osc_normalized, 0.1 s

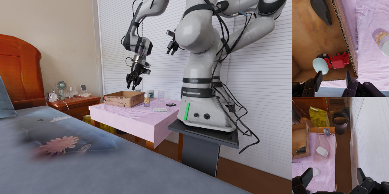R 350 -276 395, 48 -2 -88, -2 -100 1, 89. L 463 118 129, 18 27 -95, -98 13 -15, 52. Camera -120 759 234, 56 -80 -19, -82 -57 0

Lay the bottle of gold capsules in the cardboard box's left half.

[0.000, 0.000, 0.000, 0.000, 0.000, 0.000, -1.00, -0.121, -0.053, 0.011, 0.186, -0.036, -0.120, -0.16]
